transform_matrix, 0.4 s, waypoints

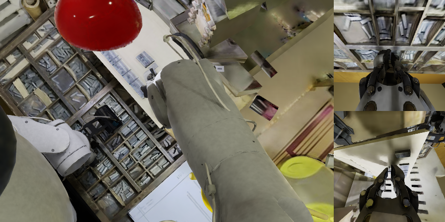R 368 22 138, 10 36 -93, -96 28 0, 7. L 146 58 -131, 7 0 -100, -2 -100 0, 0. Camera 231 -146 952, 13 13 -98, 73 -68 0
right matrix: -0.257 -0.961 0.102 0.368 -0.891 0.277 0.359 0.022 -0.373 0.001 -0.928 0.138; gripper: 0.007
left matrix: 0.997 -0.016 0.069 0.146 -0.016 -1.000 0.000 0.058 0.069 -0.001 -0.998 -0.131; gripper: 0.000

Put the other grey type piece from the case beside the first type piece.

right matrix: -0.267 -0.955 0.128 0.381 -0.893 0.296 0.341 0.013 -0.363 -0.024 -0.931 0.179
left matrix: 0.998 -0.016 0.069 0.146 -0.016 -1.000 0.000 0.057 0.069 -0.001 -0.998 -0.119
